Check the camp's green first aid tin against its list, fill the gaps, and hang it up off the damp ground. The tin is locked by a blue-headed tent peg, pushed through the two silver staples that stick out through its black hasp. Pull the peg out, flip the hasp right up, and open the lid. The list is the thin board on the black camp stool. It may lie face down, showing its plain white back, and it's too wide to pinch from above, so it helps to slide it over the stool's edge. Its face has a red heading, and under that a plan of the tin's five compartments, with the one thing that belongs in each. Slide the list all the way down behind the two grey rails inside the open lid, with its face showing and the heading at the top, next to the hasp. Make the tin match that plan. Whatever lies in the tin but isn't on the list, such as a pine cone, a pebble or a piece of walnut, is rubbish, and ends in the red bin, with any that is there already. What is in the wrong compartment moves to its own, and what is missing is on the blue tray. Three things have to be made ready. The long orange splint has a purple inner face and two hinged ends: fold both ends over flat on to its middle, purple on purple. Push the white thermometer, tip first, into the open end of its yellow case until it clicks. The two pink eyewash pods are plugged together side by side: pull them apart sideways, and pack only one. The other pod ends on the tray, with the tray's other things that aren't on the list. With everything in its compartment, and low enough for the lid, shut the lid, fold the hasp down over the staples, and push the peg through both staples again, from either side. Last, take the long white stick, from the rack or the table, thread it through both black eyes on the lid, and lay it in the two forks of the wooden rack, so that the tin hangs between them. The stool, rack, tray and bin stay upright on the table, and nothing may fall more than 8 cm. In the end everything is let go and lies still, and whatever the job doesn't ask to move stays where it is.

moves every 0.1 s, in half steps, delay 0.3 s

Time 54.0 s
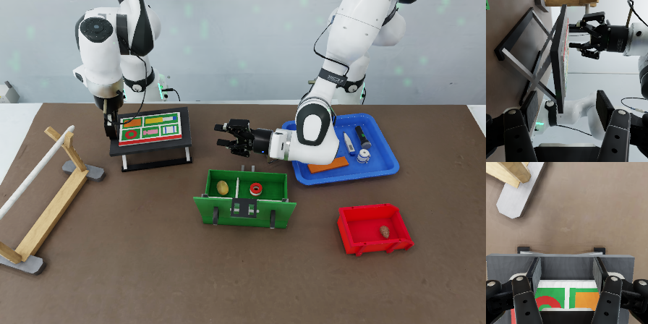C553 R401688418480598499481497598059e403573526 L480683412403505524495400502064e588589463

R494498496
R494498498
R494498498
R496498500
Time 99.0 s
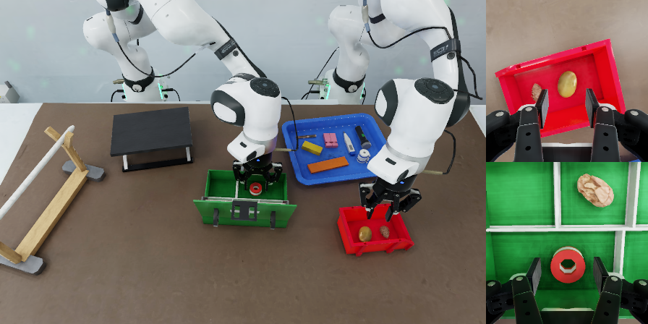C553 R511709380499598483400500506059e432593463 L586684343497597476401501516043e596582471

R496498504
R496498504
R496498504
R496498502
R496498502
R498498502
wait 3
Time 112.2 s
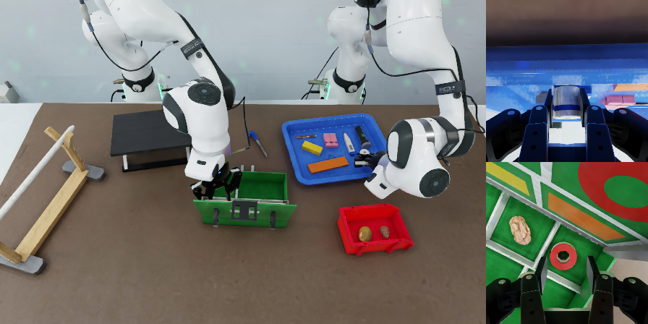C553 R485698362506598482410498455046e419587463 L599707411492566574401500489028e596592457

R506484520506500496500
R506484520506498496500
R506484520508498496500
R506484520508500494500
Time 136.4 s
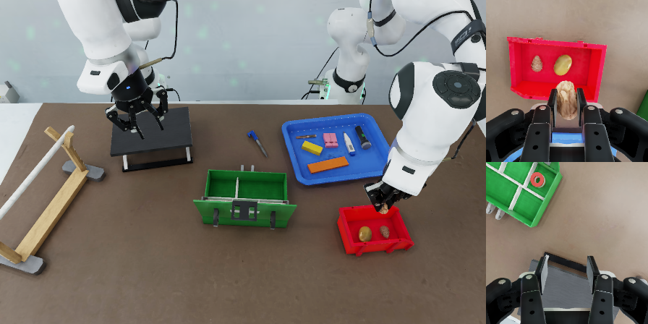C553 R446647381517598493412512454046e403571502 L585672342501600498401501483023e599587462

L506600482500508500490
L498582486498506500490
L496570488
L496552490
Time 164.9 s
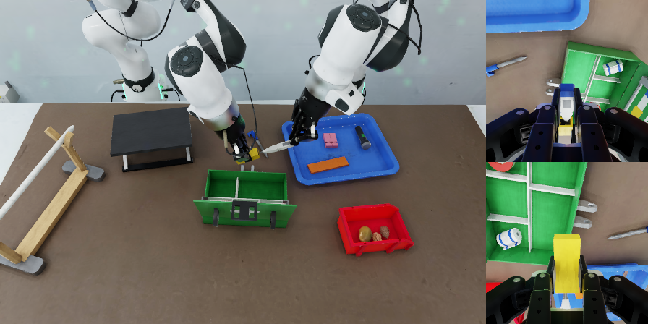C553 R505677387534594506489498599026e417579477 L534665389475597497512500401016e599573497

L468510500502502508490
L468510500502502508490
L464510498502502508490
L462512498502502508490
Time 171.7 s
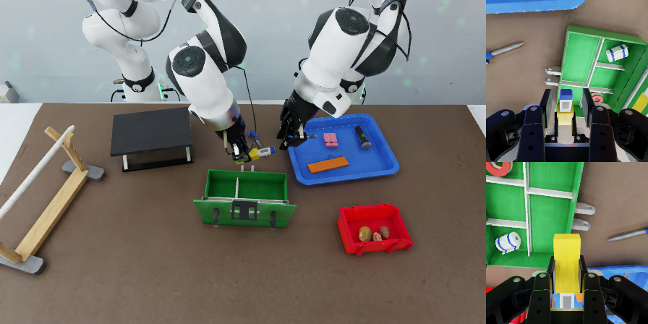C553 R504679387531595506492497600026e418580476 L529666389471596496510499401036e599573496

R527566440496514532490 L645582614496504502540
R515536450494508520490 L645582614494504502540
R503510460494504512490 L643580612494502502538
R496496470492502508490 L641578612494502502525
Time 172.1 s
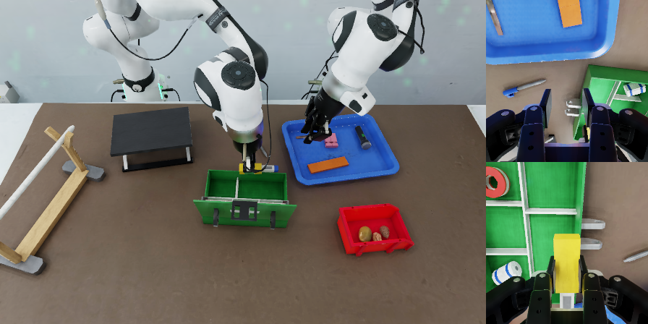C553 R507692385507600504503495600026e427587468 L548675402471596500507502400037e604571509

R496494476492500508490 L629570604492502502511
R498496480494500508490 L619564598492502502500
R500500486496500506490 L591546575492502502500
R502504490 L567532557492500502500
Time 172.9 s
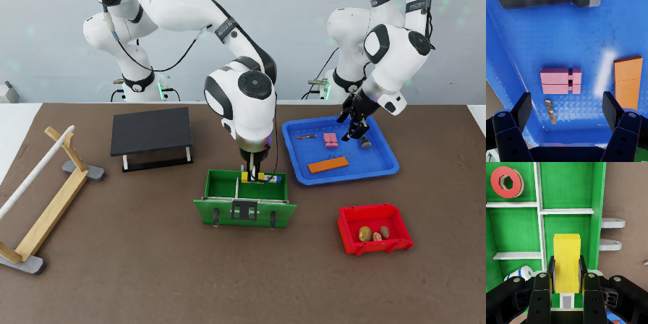C553 R508694380501600502505498600026e431591464 L582698428468595502502502400076e611573528

L510492504494498498500
L510492504494498498500
R500498502 L510494504
R498498504 L508494506
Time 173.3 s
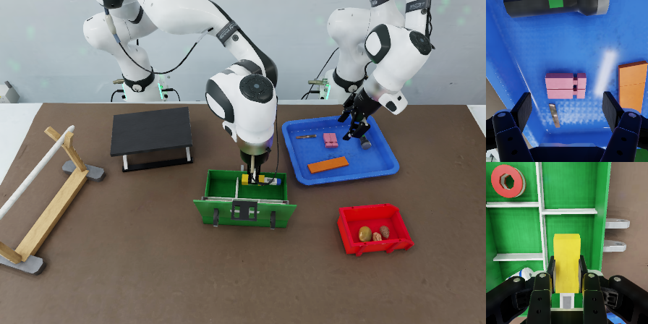C553 R509695379501600502505498600026e432592463 L582699429468595501502502400076e612574529

R498498504 L506498504
R498498504 L504500502
R498498504
R498498504
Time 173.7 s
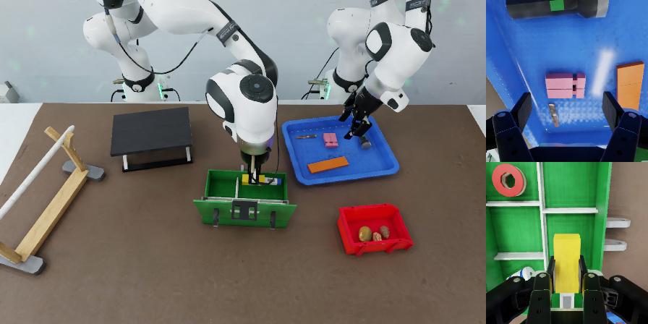C553 R509695379501600502505498600026e432592463 L583698429468595499503500400076e612574532

R498498504
R498498504
R498498504
R498498504
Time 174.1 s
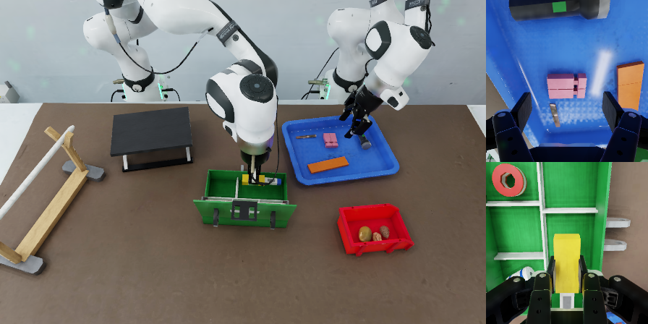C553 R509695379501600502505498600026e432592463 L584697430468595498502499400076e612575533

R498498504
R498498504
R498498504
R498498504
R498498504
R498498502
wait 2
L498498496
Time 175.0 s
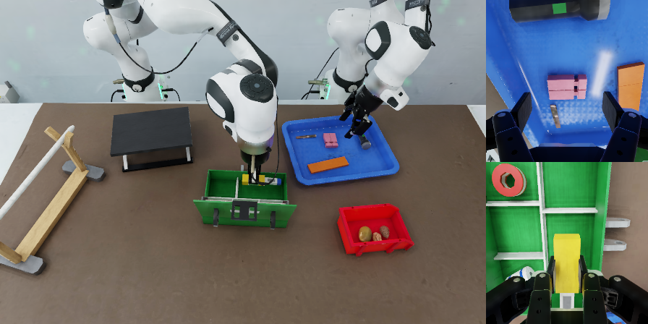C553 R509695379501600502505498600026e432592463 L584698430469595498502499400076e612575533

L498496498
hold
hold
hold
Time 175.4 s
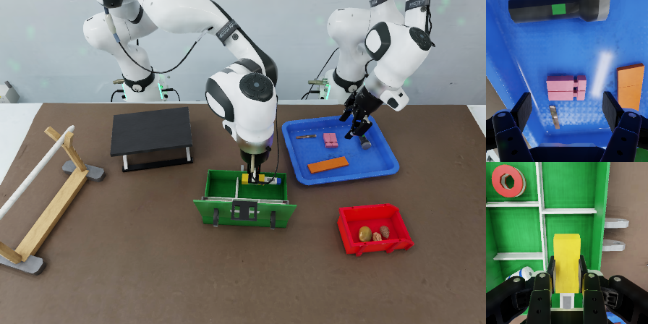C553 R509695379501600502505498600026e432592463 L584698429469595499503499400076e612575532

hold
R500512500 L496508502
R500524500 L492518502
R500540498 L486536502
R502550496 L482548500
R506548490 L480550502
R510548488 L478548504
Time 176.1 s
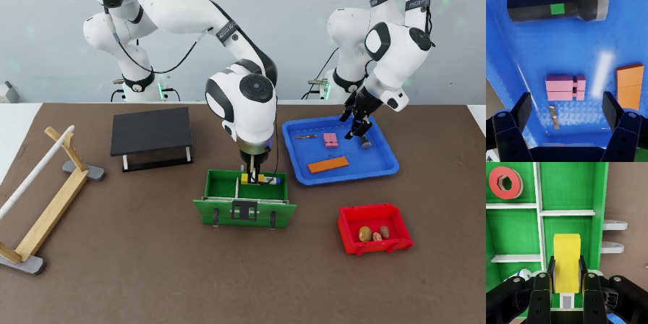C553 R508696380500600503505497600026e432592463 L584698429469595499502499400076e611574531

R512544484 L478544506
R512542484 L480536506
R512534484 L484528506498502506500
R512532484 L486522506496502506500
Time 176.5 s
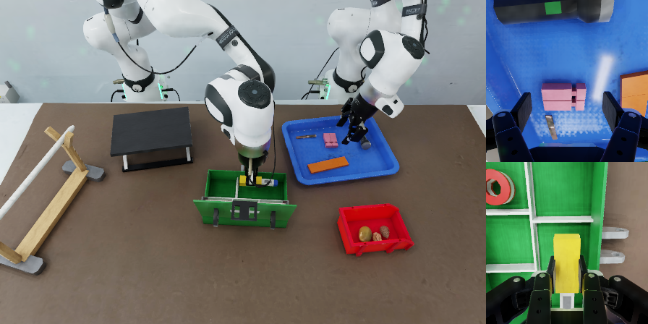C553 R507701381500600503505497600026e432592463 L582704428471596500503500400076e611573525

R512532484 L488520506496502506500
R512534482 L488518506496502506500
R512530482 L490516508496504506500
R512530484 L490516508496504504500
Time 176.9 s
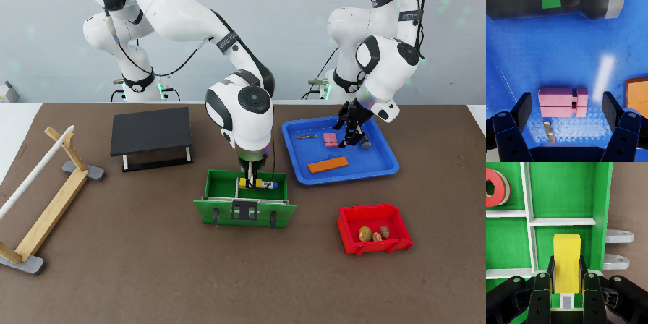C553 R507704381500600503506497600026e432593462 L581708428471596500504501400076e610572520

R512528484 L492516508496502504500
R512524484 L492512506496502504500
R512522484 L492510508496502506500
R512518484 L494508508496502506500
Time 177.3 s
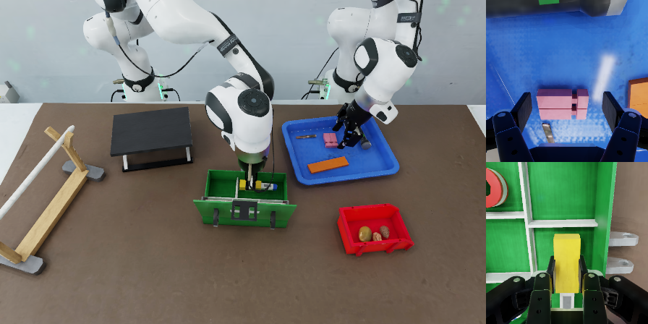C553 R507706381500600503506497600026e433594461 L580709428471596500503501400076e610572519

R512518484 L494508508496502506500
R512518484 L494508506496502504500
R512518484 L496506508
R512516486 L498504506
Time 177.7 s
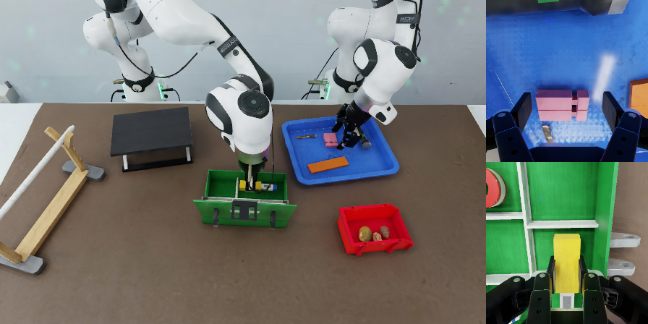C553 R507707381500600503506497600026e433594461 L580710428470596500503501400076e610572518

R510512488
R508504490
R506498492
R504494494 L500496498
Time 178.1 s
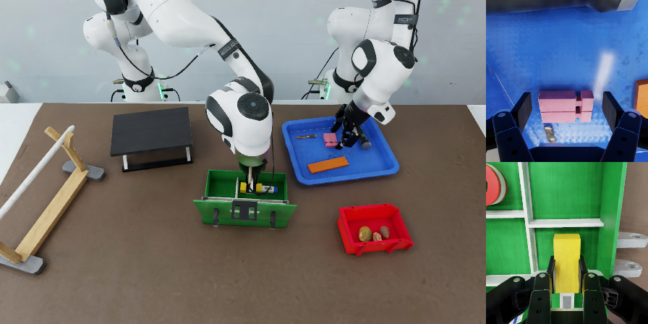C553 R508709380501600502506497600026e433595461 L579711429470595499502500400076e610572518

R500494498
hold
R496500502
R496500504
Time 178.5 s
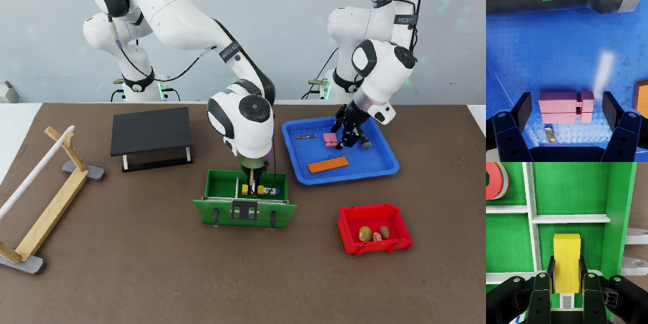C553 R509709379502600502506498600026e434596460 L579711429469595499502499400076e610572518

R496500504
R496500504
R496500502
hold
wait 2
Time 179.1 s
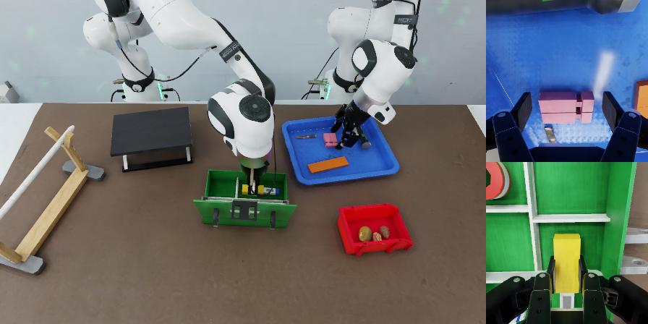C553 R509709379501600502506498600026e434596460 L579711429469595499502499400076e610572518

hold
hold
hold
hold
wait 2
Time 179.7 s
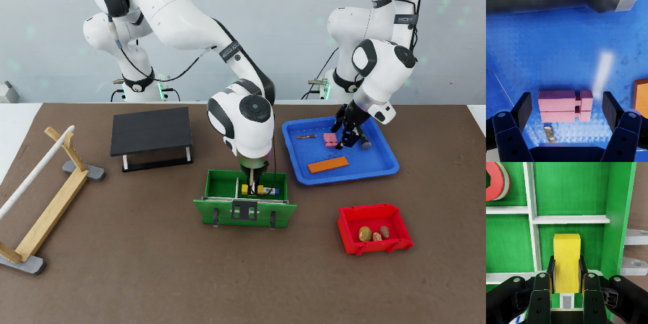C553 R509709379501600502505498600026e434596460 L579711429469595498502499400076e610572518

R500498500500500500514 L500500502502500500460
R500498500500500500511 L500500502502500500460
R500498500500500500511 L500500502502500500460
L500500502502500500460
L500502504502500500460
L500502502502500500460
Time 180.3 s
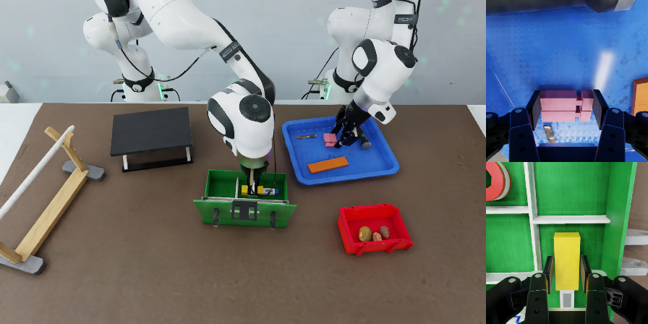C553 R509709379501600502505498600035e434596460 L579711429469595498502499400056e610572518

L500502502502500500460
hold
hold
hold
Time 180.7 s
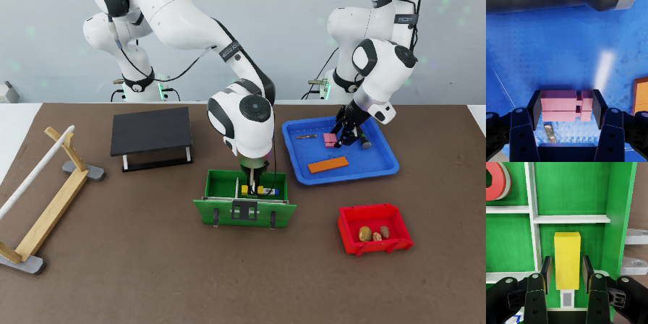C553 R509709379501600502505498600037e434596460 L579711429469595499502499400055e610572518

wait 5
R500488502 L504492498
R500478502 L508484498
R500446502500498498500 L508460494500500502490
R500418504500496498500 L508440490498498502490
R500396508498478486500 L486418474496496510490
R500386514498464476500 L464404462494496516490
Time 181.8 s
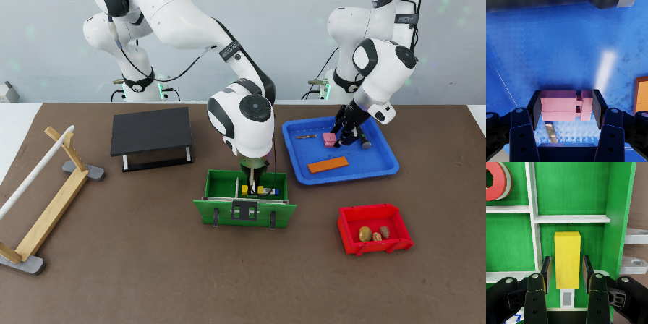C553 R509708379501600502505498600037e434596460 L579710429468595500502500400055e610572519

R502392524497440458500 L429400441494494522490
R500402536497422446500 L401404427494492528490
R497416540489414440500 L377408416496492534490
R494442534489436452500 L405442439498496526490
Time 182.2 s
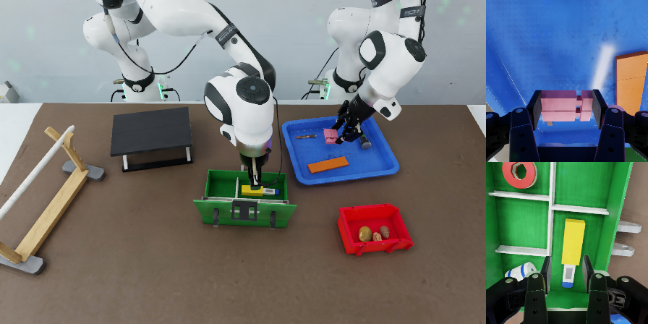C553 R510695377506600500491500600037e430591463 L577700425464593499503500400055e611572523

R496448534483438452500 L403450433500496524490
R502464532486456464500 L437476451502496516490
R508456530479450456500 L419464437502496522490
R504462524480464464500 L439476451502496516490
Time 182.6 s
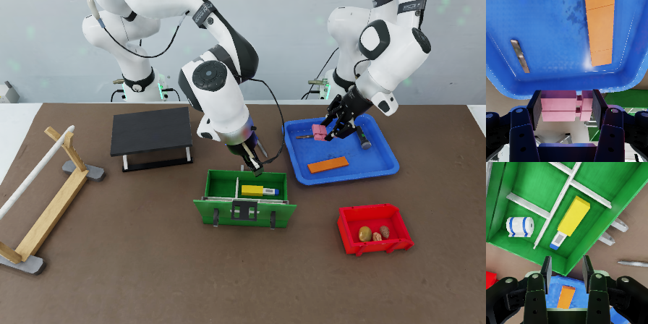C553 R510682380530595505453510588037e421584468 L562686415451587494506497400055e612572522

R502452524475454456500 L419462435500496522490
R498458520478466464500 L439476451500498516490
R498450522471458458500 L419462437498498522490
R498458518472470464500 L439476451498500518490
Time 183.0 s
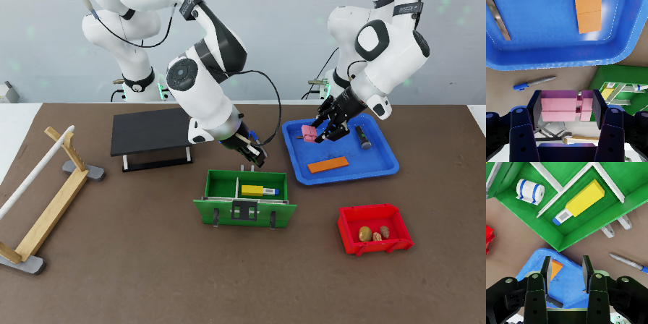C553 R511676383546588507435528571037e417581471 L553680408443582493509498400055e611572516

R500450522465462456500 L419460435498500522490
R498460518470472466500 L441476449498500516490
R498448520459462455500 L429468441496500520490
R498442524453458449500 L419464435496498522490
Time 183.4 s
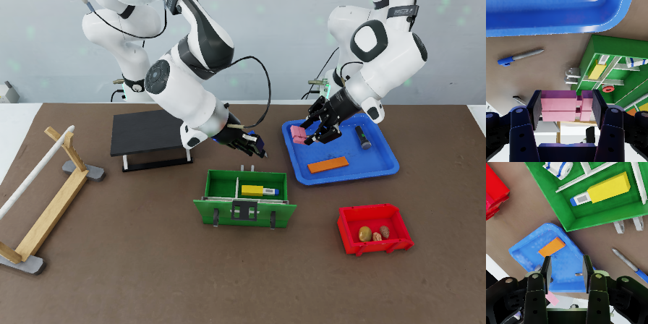C553 R512670385561579509428549549037e414579475 L543673401436577492511499401055e609571511

R498446524459464455500 L435474447496500518490
R500454522461470459500 L447482453498500514490
R510460522462474462500 L456488461498500512490
R528478522472482468500 L470494470498500510490
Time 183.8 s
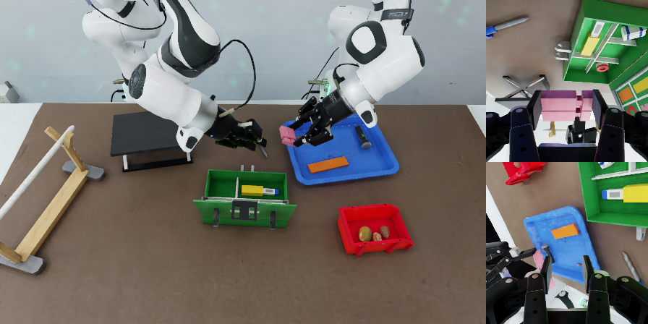C553 R513663386574566510434572521037e412577477 L533667394429570491512499401055e607571505

R536498520482492478500 L478500480496500506490
R542512515492500486500 L486506486
R546520509496504492500 L490506490
R540522499500506494500 L490508492
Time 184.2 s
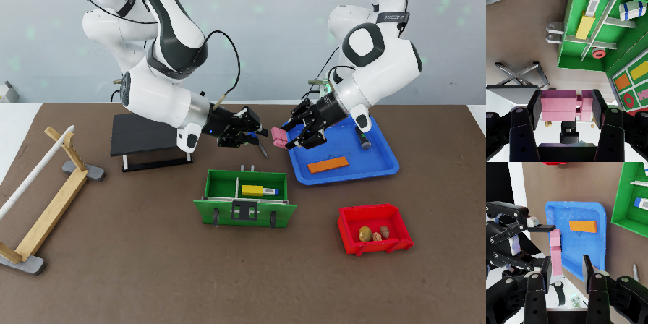C553 R515659389583554511446584497037e411577479 L528664390426567491513500401055e605572501

R534522494500508494500 L490508492
R524516488502508494500 L492508492
R518510484502508494500 L496508492
R514504482502508494500 L500504492
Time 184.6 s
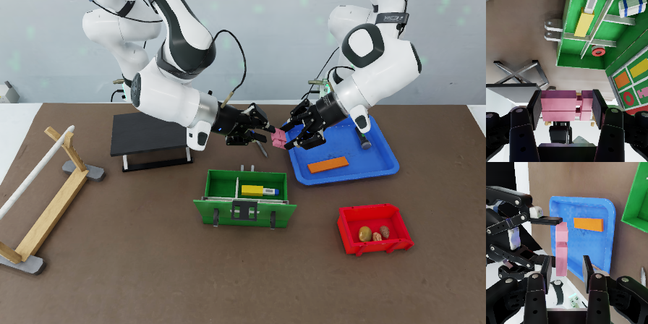C553 R520660392584553513448585492037e412577479 L527664390425566491512500401055e605572500

R512502482500508494500 L500502494
R512500482500508494500 L502500496
R512502482500508494500
R512502486502508494500
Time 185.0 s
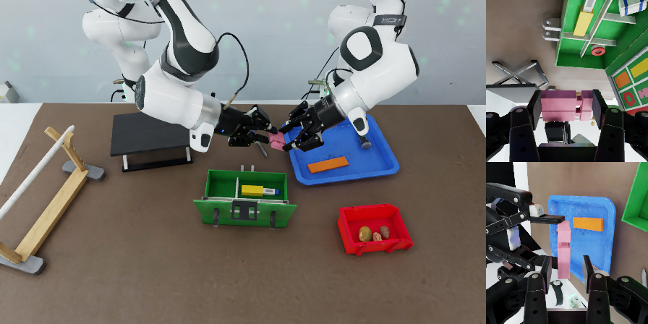C553 R521662393584553513448585493037e412577478 L526665389425565490512499401055e604572499

R508502490502504496500
R504502494
R502498496
hold
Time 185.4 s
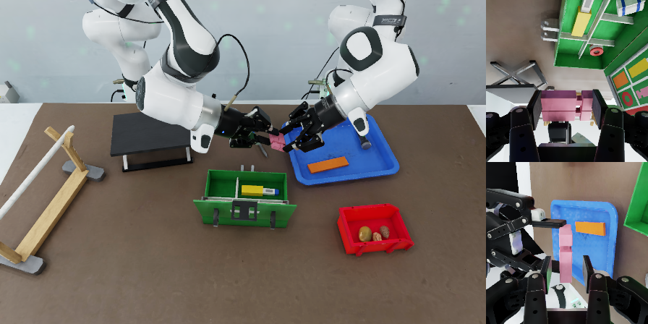C553 R522662391585551510449586494037e412578477 L527665388425566490513499401055e604572499

hold
hold
R496500502
R496500502
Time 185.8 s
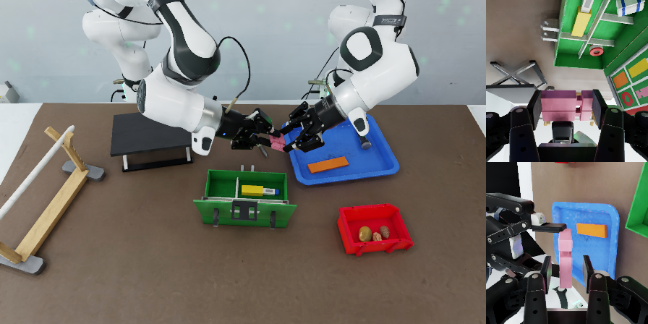C553 R523662390586550510450586495037e412578476 L527665388425566490513499401055e604572499

R496500502
R496500504
R498500504
R498500504
R498500504
R498500504
R498500504
R498500504
R496500504
R496500504
R496500504500500500462
R498500504500500500462
R498500502500500500464
R498498502498500500481
R498500502498500500486
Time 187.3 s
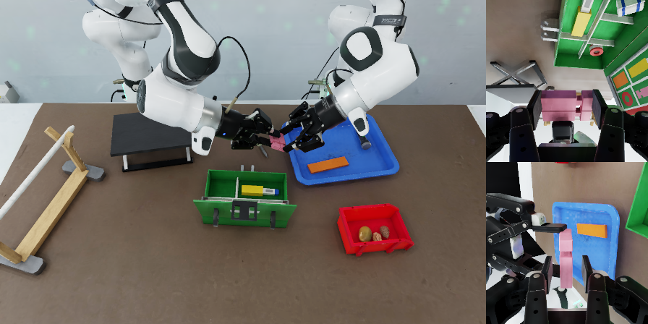C553 R523662390586550510450586495027e412578476 L527665388425566490513499401055e604572499

R498500502498500500486
R498500502500500500486
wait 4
R492496500
R486492500
R474484498
R462478496
R450472493 L504500498
R442468491 L508504498
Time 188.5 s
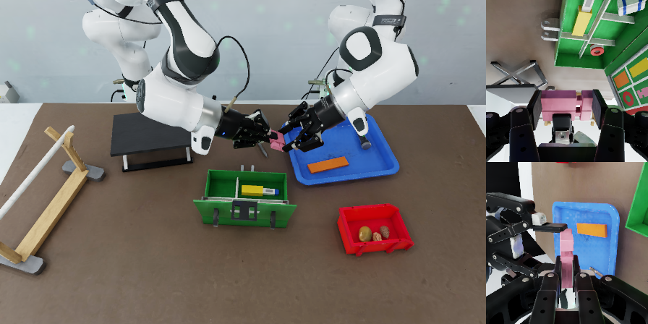C553 R522662391586550510450586495013e412578476 L526665389425565490512498401055e604572499

R442470489 L514510496
R442472487 L522516496
R450478485 L528522494
R454482485 L534526492504498494490
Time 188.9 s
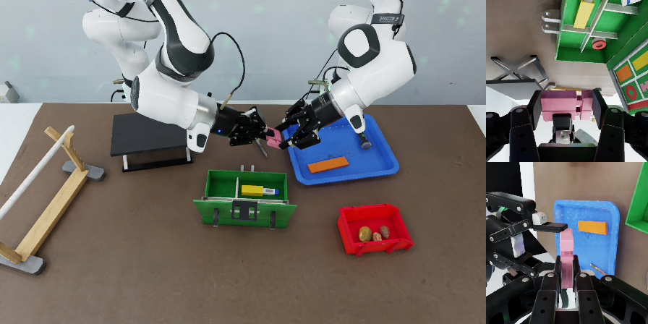C553 R520659391586550511451587495013e411577478 L523662389424564490512498401055e604572500

R458484483 L538528492504498494490
R460486483 L538530492504496494490
R460486483 L538530492504496494490
R460486483 L538530492504496494490
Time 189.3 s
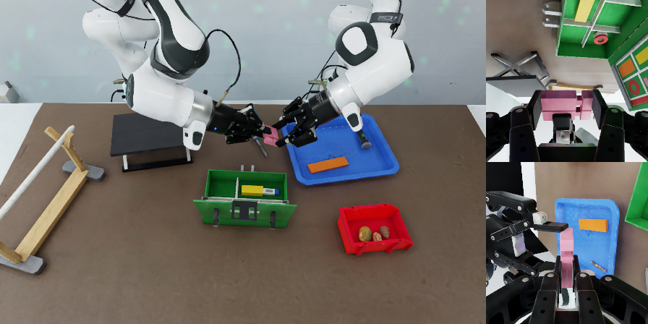C553 R518658392586549511451587495013e411576480 L522661389423563490511497401055e604572500

R460486483 L538530492504496494490
R460486483 L538530492504496494490
R454482483 L538530492504496494490
R446478481 L538530492504496494490
R440474481 L538530492504496494490
R434472479 L540530493504496494490
R432472479 L544534493504496492490
R432472477498504504490 L546536491504496492490
R440478481498504504490 L542534495504498492490
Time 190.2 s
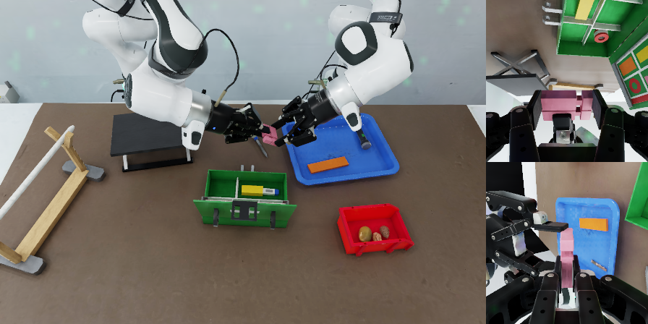C553 R517657392586549512451587495013e410576481 L521660390423563490511497401055e604572500

R462486496 L522524500502502494490
R478492504500496506490 L504514504
R486496506502496504490 L494506504
R488498502502496504490 L492504502
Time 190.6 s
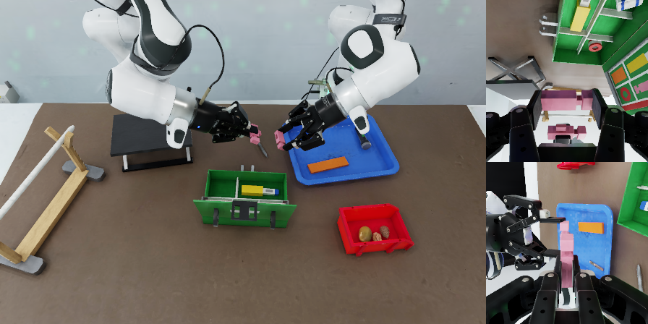C553 R509653388587549508452587495013e409575483 L527663388424564488514498401055e604572500

R488500502502496504490 L492502502
R490500500502496504490 L492500500
R492500500502496504490 L494500498
R492500500502496504490 L496498496
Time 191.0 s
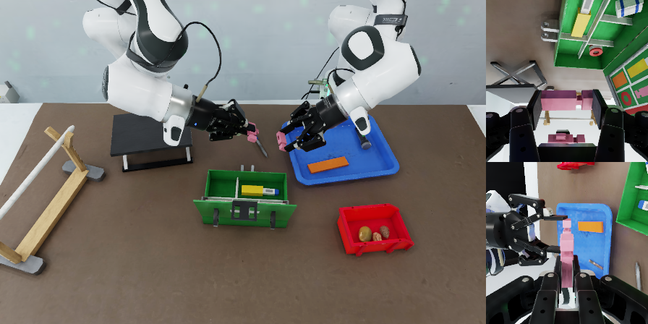C553 R508652389587549508451587495013e408574485 L527665389425565489513498401055e604572500

R492500500500496504490 L498496494
R496498498 L498496494
R502496498 L498496496
R506496498 L498498496
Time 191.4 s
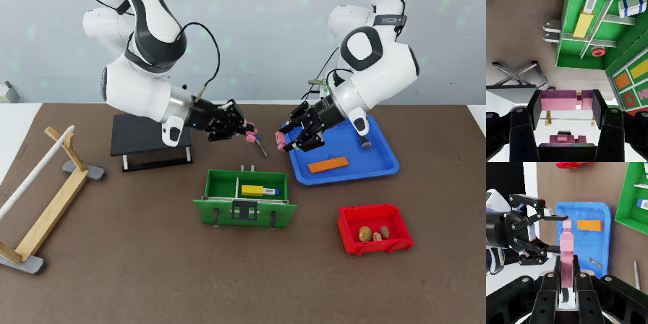C553 R506653389587549509451587495013e408574485 L527665389425566490512499401055e604572499

R506496498
R506498498
R504500498
hold
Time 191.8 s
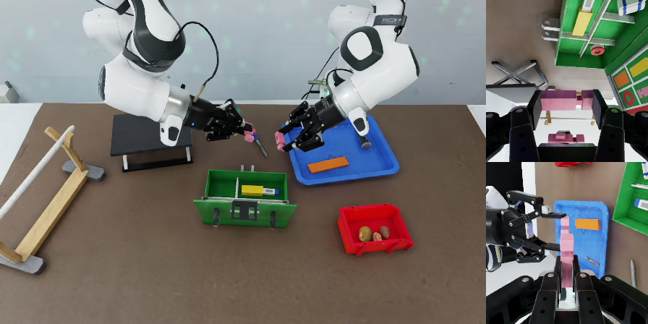C553 R506652389586550510450587493013e408574485 L526664389425565490512499401055e604572499

R500502498
R500504496
R500504496
R502504498
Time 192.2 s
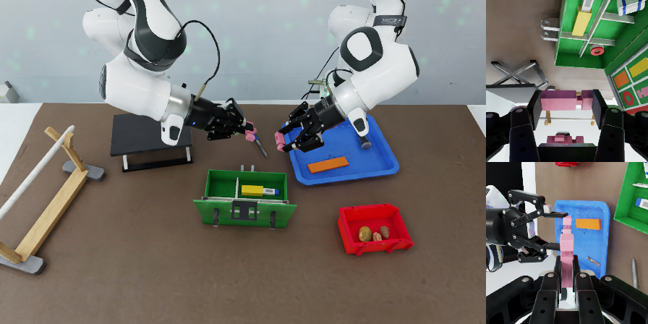C553 R506652389586550510450586494013e408574485 L526665388425565490512499401055e604572499

hold
hold
hold
R502502498
R500502498
R500502498
R500502498
R500502498
R500502498
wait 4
R500514488502504508490 L512508510500502496490
R500530480504508514490 L522518518498504492490
R503570456508518530490 L549542541496510480490
R507602438511526542490 L577564563496514472490
R511634420513536554490 L603582585494518464490
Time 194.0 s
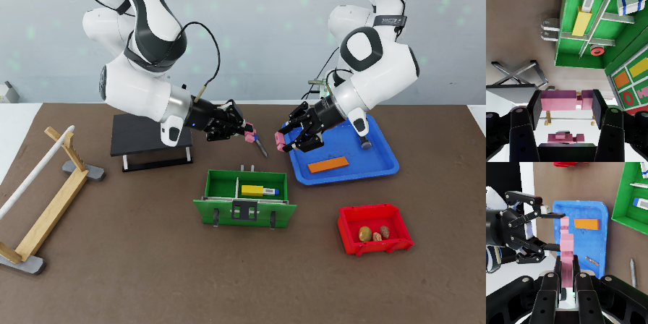C553 R506653388585552509448585495013e408574484 L527665388425566490511498401055e604572499

R517650408515542558490 L619588602493522460490
R519652404513544556490 L627590614491524458490
R517646404509544552490 L629590616489528456490
R513614420506534538490 L629592616489530456490
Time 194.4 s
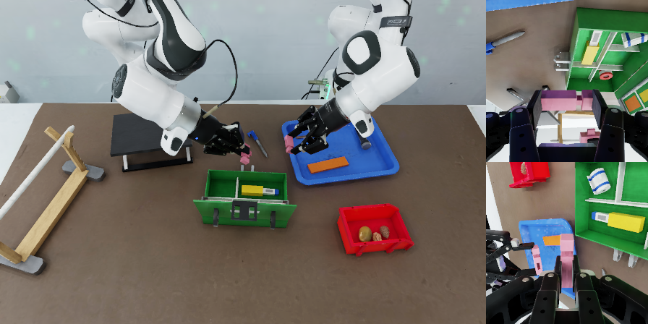C553 R504669380570571501429570508013e411577478 L536675395435576496503497400055e605572501

R509584436504526526490 L627592614489530458490
R505542460502516514490 L617590604490528462490
R500512476500510506490 L609588595492528464490
R498494488 L583576575492522472490
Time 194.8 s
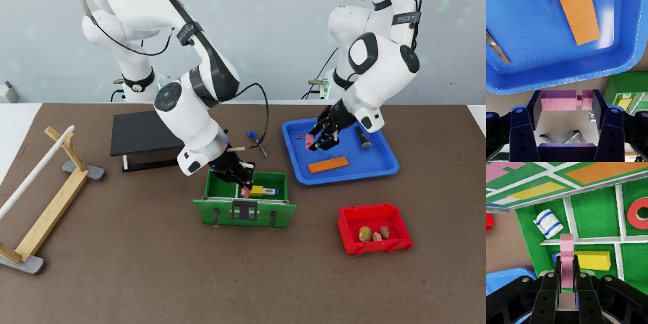C553 R506690368547588493416547527013e418585465 L555690410454589504487497401055e608571507

R498488496 L559566555492518480490
R498490500 L534548532492512488490
R496492502 L520536518492508492490
R496494502 L512526508492504496490
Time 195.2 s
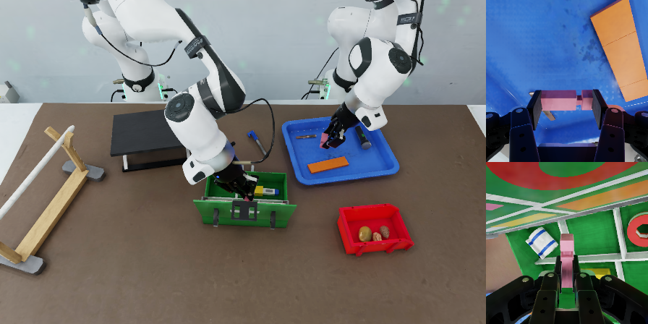C553 R506695364543590492416544532013e421589461 L569703422470595508475501403055e608571512

R496494504 L510522504494504496490
R496494504 L508518502496504498490
R496494504 L506514502
R496496504 L506512500
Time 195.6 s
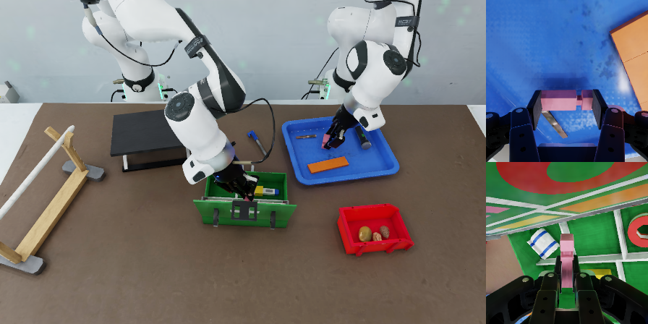C553 R506694364543590491416544532013e421589461 L572708426473596508472500404055e608571512

R496498504 L506510498
R496500506 L506510498
R496502506 L504508500
R496504506 L504506502
